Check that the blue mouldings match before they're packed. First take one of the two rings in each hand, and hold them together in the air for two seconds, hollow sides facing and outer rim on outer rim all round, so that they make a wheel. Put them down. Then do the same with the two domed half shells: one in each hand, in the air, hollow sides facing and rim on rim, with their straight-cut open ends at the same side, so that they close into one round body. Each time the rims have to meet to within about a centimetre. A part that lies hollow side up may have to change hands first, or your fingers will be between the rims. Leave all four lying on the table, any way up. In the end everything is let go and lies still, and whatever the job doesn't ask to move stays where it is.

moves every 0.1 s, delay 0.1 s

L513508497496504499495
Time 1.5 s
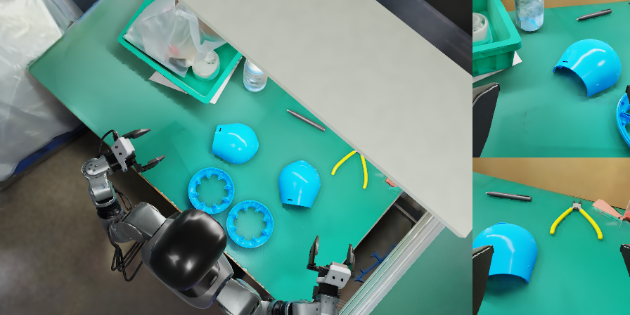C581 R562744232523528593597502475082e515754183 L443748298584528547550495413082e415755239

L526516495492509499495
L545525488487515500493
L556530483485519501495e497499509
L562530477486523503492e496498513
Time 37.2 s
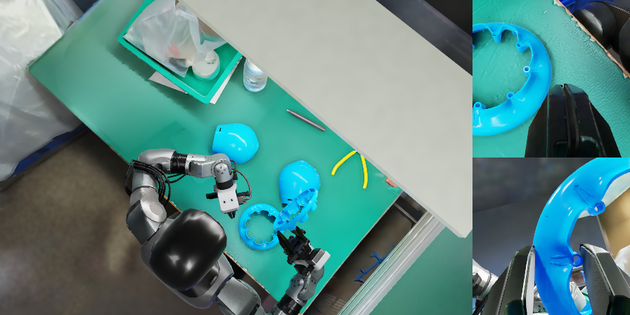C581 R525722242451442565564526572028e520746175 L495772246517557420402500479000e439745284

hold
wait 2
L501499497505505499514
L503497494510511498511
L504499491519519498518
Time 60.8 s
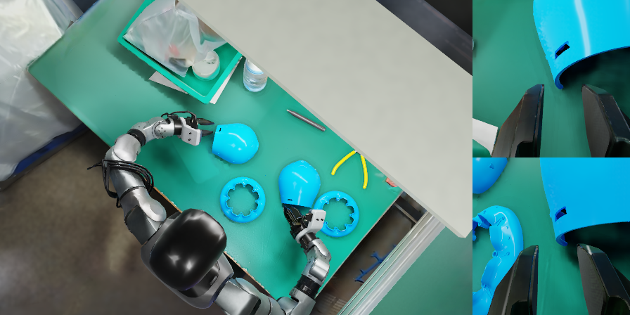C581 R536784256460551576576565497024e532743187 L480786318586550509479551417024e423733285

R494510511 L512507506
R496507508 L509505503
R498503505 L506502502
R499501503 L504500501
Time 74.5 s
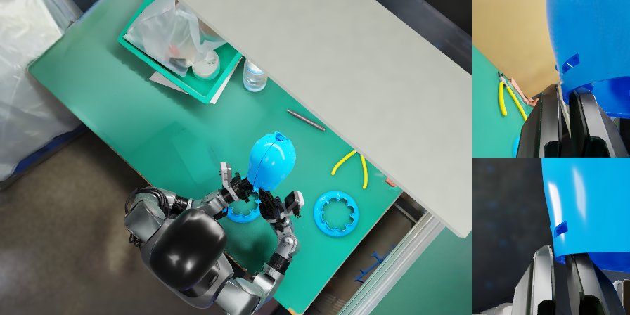C581 R512735267458433562492571570007e516757199 L519755279584478550509415448006e437761260

hold
hold
hold
hold
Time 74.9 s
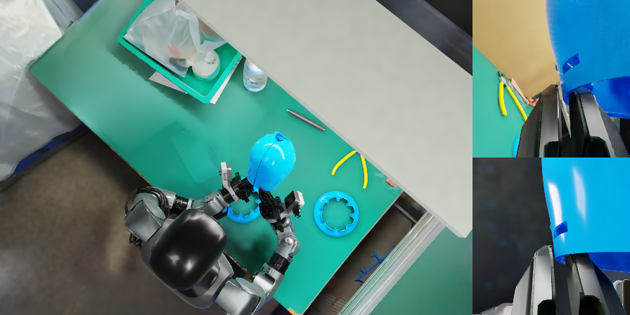C581 R512735267458433562492571570007e516757199 L519755279584478550509415448006e437761260

hold
hold
hold
hold
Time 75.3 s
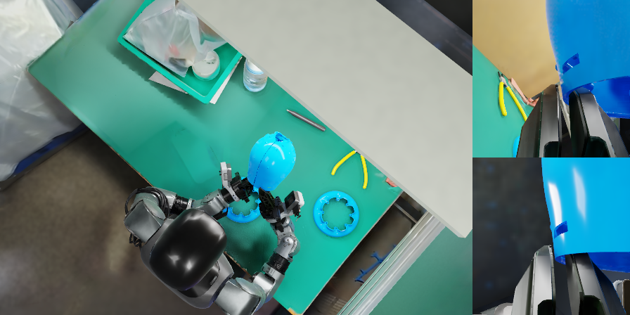C581 R512735267458433562492571570007e516757199 L519755279584478550509415448006e437761260

hold
hold
R505498497 L496502503
R509497493 L491504506
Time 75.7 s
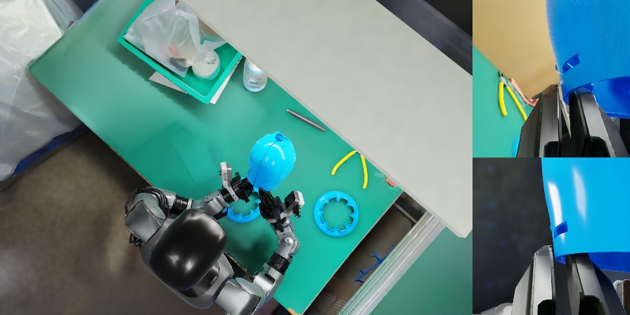C581 R512735267458434562492571570007e516757199 L519755279584478550509415448006e437761260

R516502484496503497494 L488508512505502504495
R522507476493507493494 L486512518509502508495
R520522464486511484494 L495515520519504514495
R517535458480514477494 L504514519526506517495
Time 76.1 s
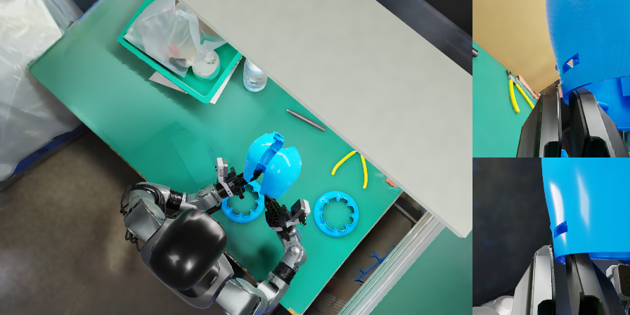C581 R517739261456443569499577563007e518754191 L516758282588479544511422439006e433759265

R513545454476513470494 L510516518532507521495
R512545453475510467494 L510517517533507522495
R512545450475505466494 L511518517534507523495e503486519
R512545448474502466494 L510519518534507523495e504487517
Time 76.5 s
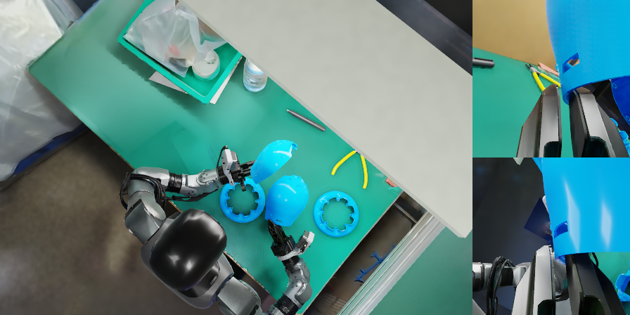C581 R520756244453485587533588534007e516746173 L520763286596487525517455413006e434753274

R511546447474497467494 L511517521535506523495
R511546446473493468494 L511514523535506522495
R510543457479492475494 L510516522534506522495
R508540467485493482494 L509518521534506523495
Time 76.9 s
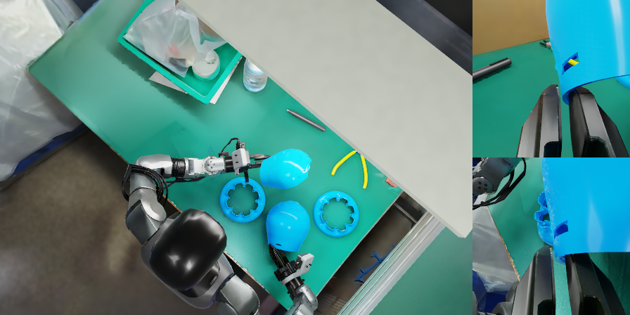C581 R523773226451531581564577509007e515736164 L525769290599506511511500401006e437748281

R505532481491496491494 L509517522535506522495
R503524488495499496494 L509516523535506522495
R502515494 L509518525535506522495
R502511494 L510519524534506521495e521493504
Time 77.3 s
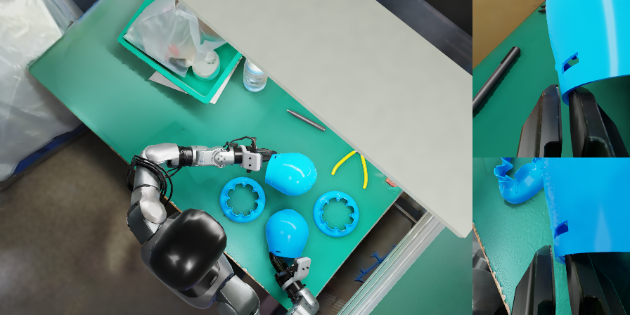C581 R524784220451544575571570505007e515737164 L529775295595530506492543410006e443742286

R502505495 L507523520525503515495e518503497
R502502495 L504523519517500508495
R502500496 L502514517508498502495
R502500496 L500508513504498499495
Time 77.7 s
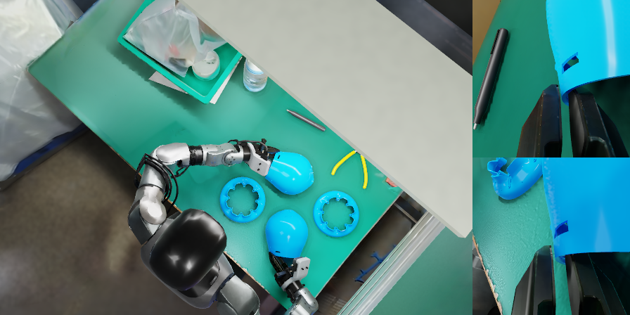C581 R524786220451545575571570505007e515738165 L531785298589545509475563426006e450742286

R502500496 L500503510501497498495
R502500496 L500502509501497498495
R502500497e503494498 L499501509500497499495
R502500497e503495498 L498500508
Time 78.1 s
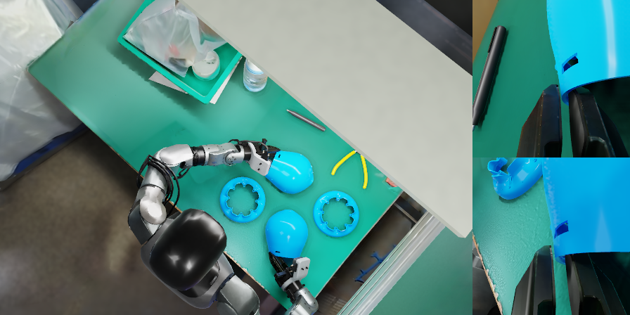C581 R524786220451545575572570505007e515738165 L532787299589544509476565428006e451744284

R501500499500500500514 L497500508500497500514
R500501500500500500512 L497500508500497500513
R500501499500500500509 L499497508500497499509
L501495508500497498500
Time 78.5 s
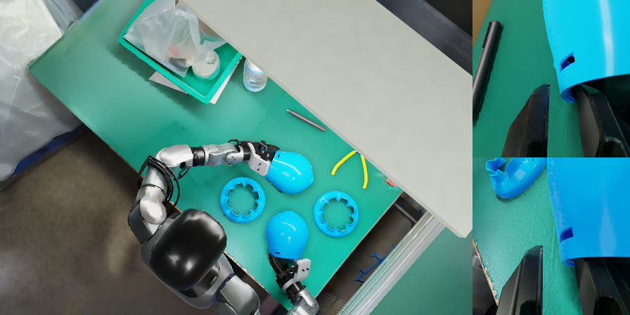C581 R524786219452545575572569505018e516737164 L531789299588546510475564428017e451744284

L501495506
L501496504
L501497501
L501497501
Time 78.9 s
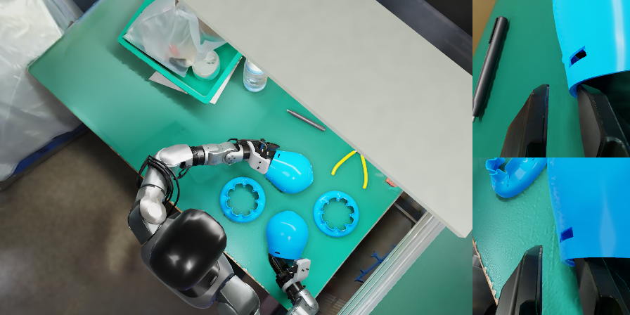C581 R524786219452545575572569505018e516737164 L531788301589545512477565427017e451744284

L501498501
hold
hold
hold
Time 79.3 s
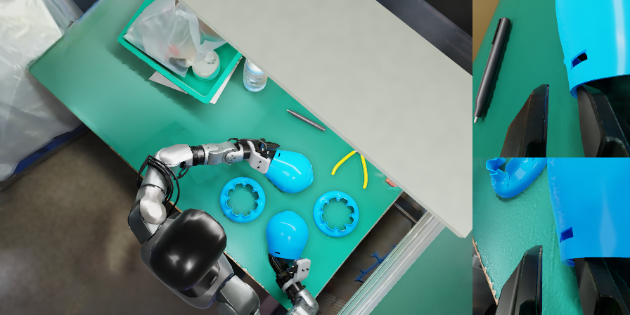C581 R524786219452545575572569505018e516736164 L531787301589544512478565427017e451743285

R503498497 L497499499
R505497493 L495498498
R510493488 L489496496
R515490483 L484497495
R518477482 L478485496
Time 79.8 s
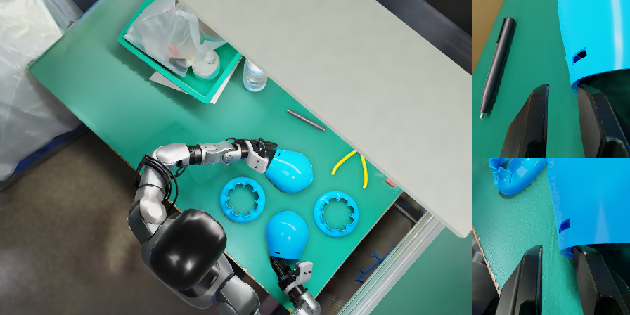C581 R525785217451545575572570505018e517736164 L530786301589544512478565428017e449743285

R520466482 L475473497
R517463487 L479465499
R514465493e508471494 L486463498
R508478497e506480497 L494476497
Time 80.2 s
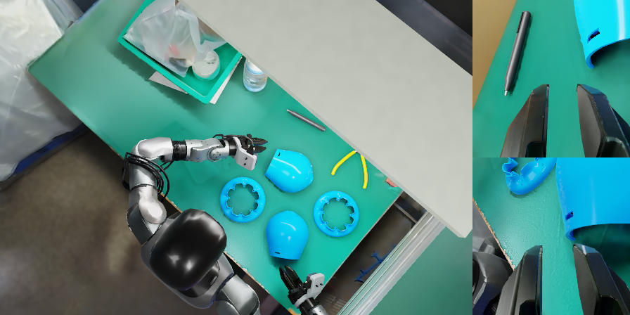C581 R531776210451546574572570505018e519728161 L521778303589544513478566428017e439737289

R505489501 L498490497
R503497503 L500499497
R503499501
R503499501
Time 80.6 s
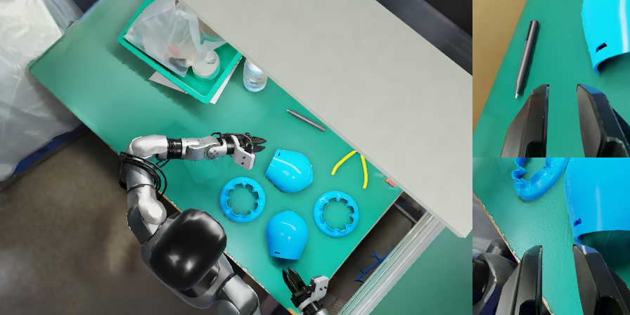C581 R533770210451545575571570505018e520723161 L520772302589544512478565427017e436733290

R502499500
R502499500
hold
hold
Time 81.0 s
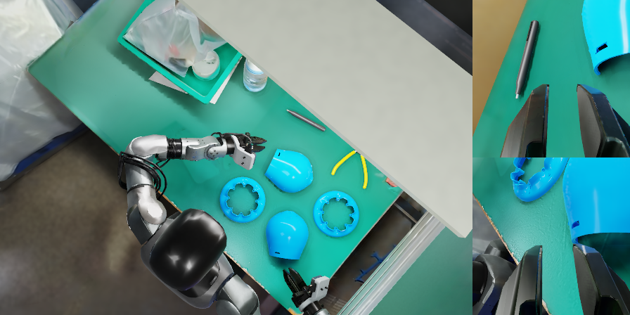C581 R533770210452545575572569505018e520723161 L520772302589544512478565427017e436733290

hold
hold
hold
hold
